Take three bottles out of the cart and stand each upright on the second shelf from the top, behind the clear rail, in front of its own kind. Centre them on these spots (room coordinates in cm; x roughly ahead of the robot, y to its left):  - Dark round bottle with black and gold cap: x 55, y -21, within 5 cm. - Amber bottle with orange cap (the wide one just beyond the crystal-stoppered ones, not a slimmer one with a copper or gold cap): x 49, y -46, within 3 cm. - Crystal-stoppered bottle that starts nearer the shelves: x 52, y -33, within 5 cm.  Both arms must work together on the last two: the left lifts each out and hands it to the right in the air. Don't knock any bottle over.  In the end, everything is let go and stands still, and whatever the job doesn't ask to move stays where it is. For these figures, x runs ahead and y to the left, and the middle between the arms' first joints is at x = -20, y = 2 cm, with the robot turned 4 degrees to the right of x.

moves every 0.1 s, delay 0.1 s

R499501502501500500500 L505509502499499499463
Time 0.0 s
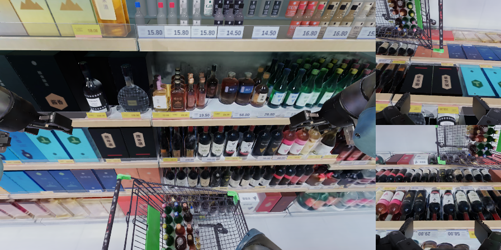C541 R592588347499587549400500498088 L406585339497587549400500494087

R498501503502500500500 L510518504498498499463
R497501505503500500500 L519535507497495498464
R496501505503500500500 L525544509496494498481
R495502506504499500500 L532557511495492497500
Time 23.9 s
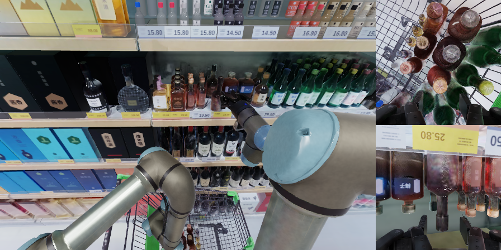C541 R546598421475500597403500475051 L485799347509600501418508443055

L498502498
L498502498
L498502498
hold
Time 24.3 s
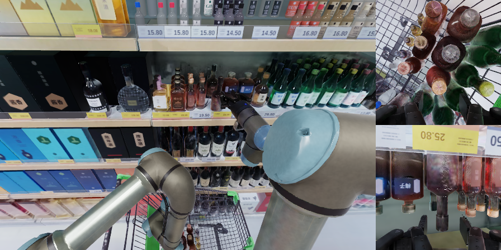C541 R546598421475500597403500475051 L485800347509600501418508443055

hold
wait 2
L501507500501500499500
L503515500
L504525501
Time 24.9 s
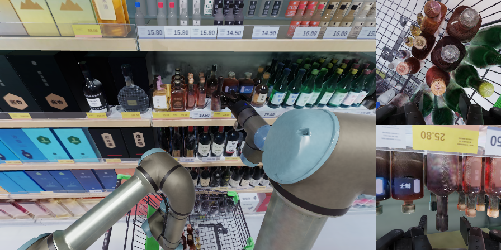C541 R546598421475500597403500475051 L485802347510599501418509443055

L505529501
L504528500
L504525499
L503520499
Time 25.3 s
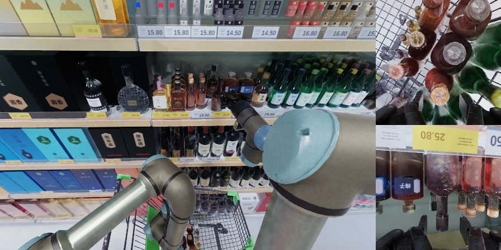C541 R546598421475500597403500475051 L486813347510599501418509443055

L502518500
L501510500
L501504500
hold
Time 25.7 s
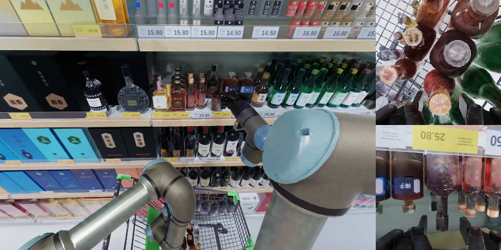C541 R546598421475500597403500475051 L487817347510599501418509443055

hold
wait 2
L501500501500500500460
L502500502500500500460
L502500502500500500460
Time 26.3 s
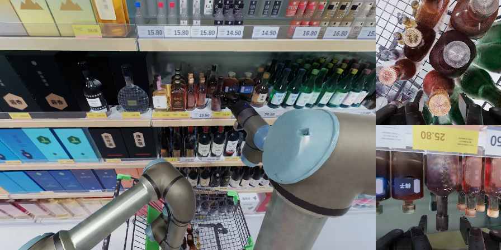C541 R546598421475500597403500475051 L487817347510600501418509443037

L502500502501500500464
L501500501501500500475
L501500501501500500475
L500500500500500500475
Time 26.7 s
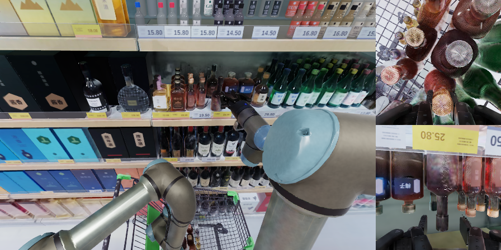C541 R546598421475500597403500475051 L487817347510599502418509443026

hold
R501500497 L499491500
R501500495 L499483500
R502500491 L498469501
R503498490 L499463503
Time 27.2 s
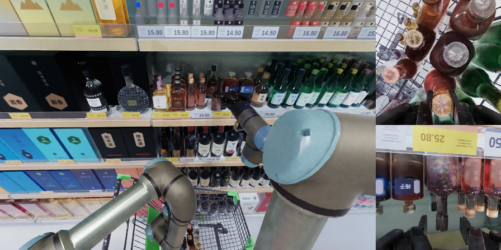C541 R546599420474501597403500474051 L487812347509600502418509443026

R504498486 L497447503
R505498484 L497437503
R505499480 L494426502
R505500478 L494424502
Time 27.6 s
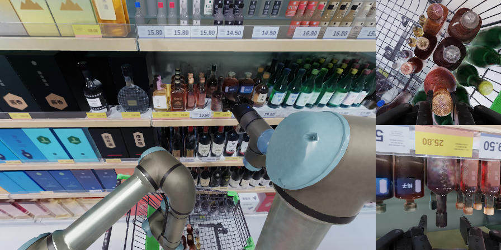C541 R548598413474501597403500474051 L485787347509600502418509443026

R502501474500499500500 L495423504
R501501472 L496423506
R497502470500497500500 L497423510
R494503470 L498423512
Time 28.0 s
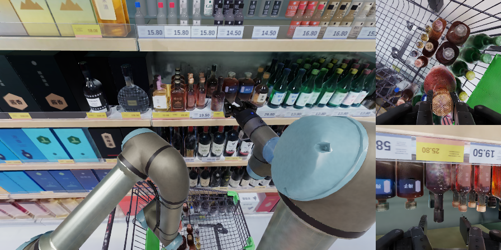C541 R548599405473501596404500473051 L483763348509600502418509443026

R489505471500496500500 L500423516500500501490
R487506473500496500500 L499424516
R483507475500495500500 L499423517500500502490
R482507477500495500500 L498424517
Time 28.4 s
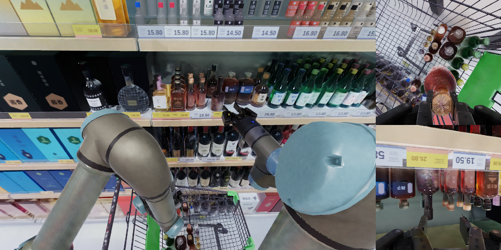C541 R544602395468501595405500468051 L482736354508600501418507443026

R479508478500495500500 L499423518
R478508479500494500500 L499424518500500501490
R477508479500494500500 L500423517
R477509479500494500500 L500423517
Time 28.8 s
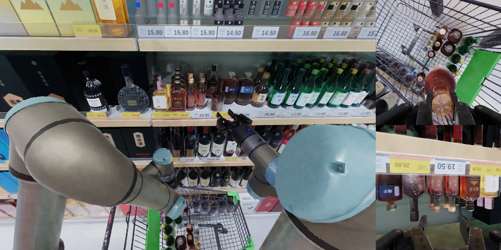C541 R536604388462501592408499462051 L482708359505600500418505443026

R477509479500495500500 L499423518500500501490
R478510479500495500500 L499424518
R478509480500494500500 L499423518
R479510480500494500500 L499423517500500501490
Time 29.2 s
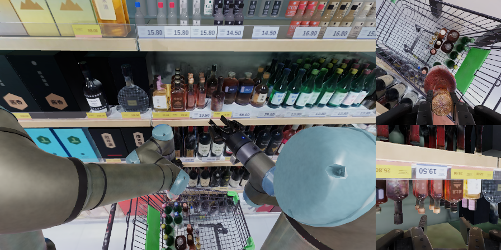C541 R527608379455501589411500455051 L481677366504600500418503443026

R479509481500495500500 L499423517
R481509482500495500500 L499423517500500502490
R482507484500496500500 L501423517
R484507485500496500500 L504423517
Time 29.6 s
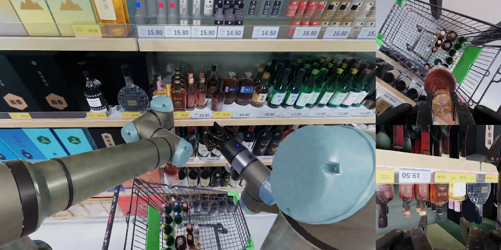C541 R520611373449500586414500449051 L482650372502600499418501443026

R485506486500496500500 L513424516501500501490
R487506487500496500500 L520426515
R488505489500497500500 L530432513
R489505490500498500500 L535439512
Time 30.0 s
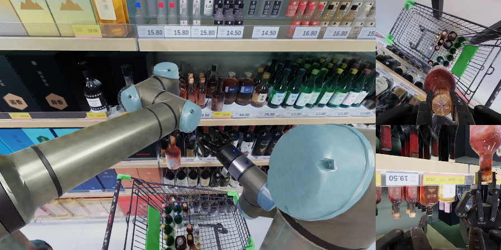C541 R516612369446500584416500446051 L488627376501600500418501443026

R492504492499498500500 L537452509
R493504493 L536460508
R495503494 L527475505
R495502495500499500500 L522481504
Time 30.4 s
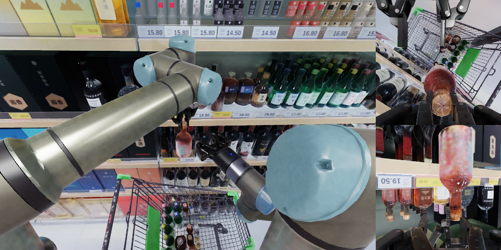C541 R513614367444501583417500444051 L501611379501600500418501443026

R497501497 L510492501
R498501498 L505496501
hold
hold
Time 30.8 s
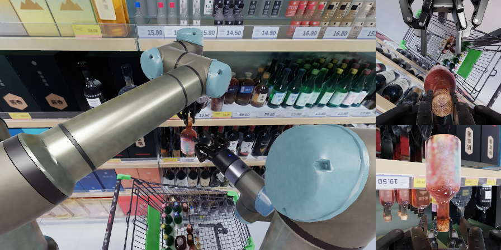C541 R512614366444501583417500444051 L503610379501600500418501443026

hold
R495501506
R491501512
R483500523501500500500
R479500528
R477500529
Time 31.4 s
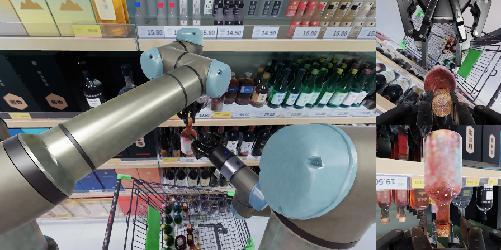C541 R507614373444500583417500444051 L503610379501600500418501443026

R481501526
R486500521
R489500517
R494500509
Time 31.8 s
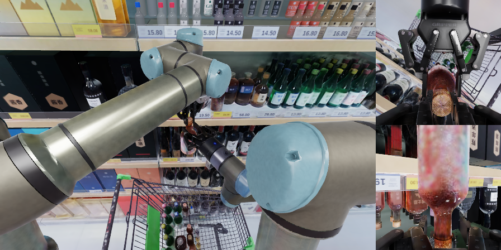C541 R501614381444500583417500444051 L503610379501600500418501443026

R497500504
hold
hold
hold
R500500501500499500460
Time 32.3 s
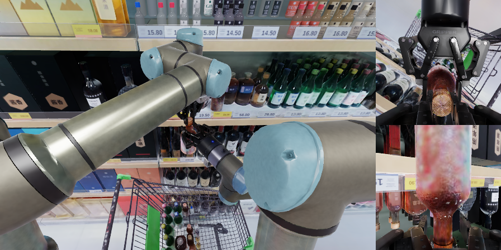C541 R501614382444500583417500444050 L503610379501600500418501443026

R499500501500499500460
R499500501500500500460
R500500501500500500469
R499500500500500500475
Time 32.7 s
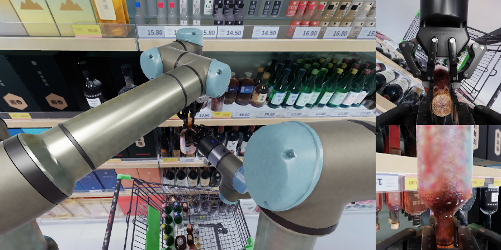C541 R501614382444500583417500444026 L503610379501600500418501443026

R499500500500499500475
R500500500500500500475
hold
hold
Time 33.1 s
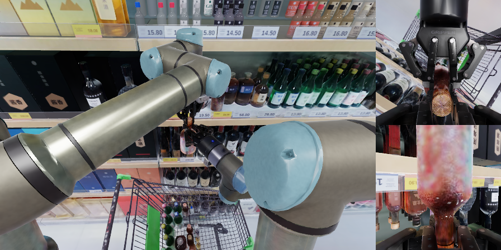C541 R501614382443500582418500443026 L503610379501600500418501443026

hold
L501499499499500500537
R501500500 L501498499499500500537
L501489499499500500537
L498482500500500501527
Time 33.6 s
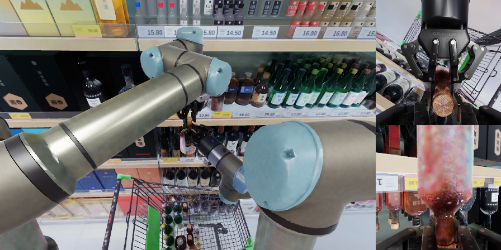C541 R501614382443500582418500443026 L503607379501600500418501443054

L485475490500500501514
L470475480
R504498501 L450485466
R509498502500502500490 L440495460
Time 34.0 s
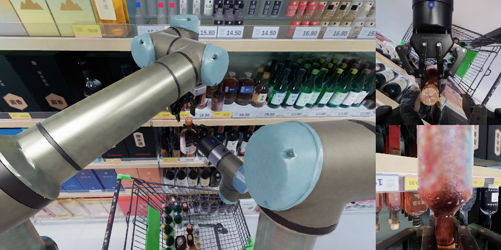C541 R501614382443500582418500443026 L492600372501600500418500443063

R519495504500503500490 L443521457500507500500
R525493505501505500490 L453537459500513500500
R535487508501506500490 L475561468499520500500
R539484509501507500490 L489569476499522501500
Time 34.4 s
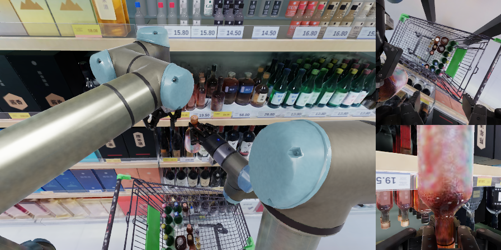C541 R511612385449500586414500449026 L478614358501600499409501458063

R544476511500507500490 L501577482499525501500
R543472510500508500490 L502577482499525500500
R543468510500508500490 L503577483499525500500
R542468510500509500490 L503578483499525500500
